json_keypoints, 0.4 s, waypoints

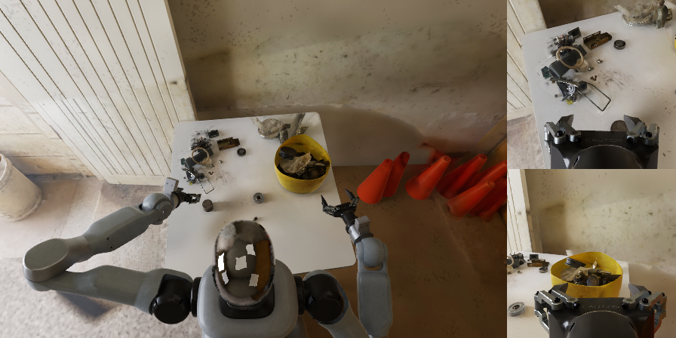R 425 -335 221, 93 24 -27, 26 -97 2, 101. L 480 257 138, 60 -21 -77, -34 -94 -1, 86. Camera -161 -33 1328, 53 1 -84, -1 -100 -2
{"right": {"points": [313.5, -363.8, 254.2, 409.6, -276.3, 220.1, 440.8, -393.2, 222.6]}, "left": {"points": [407.7, 281.8, 230.1, 462.1, 207.4, 136.8, 497.9, 306.9, 138.3]}}

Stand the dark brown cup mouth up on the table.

{"left": {"points": [389.2, 237.5, 180.9, 424.6, 166.0, 77.1, 464.7, 262.8, 76.9]}}
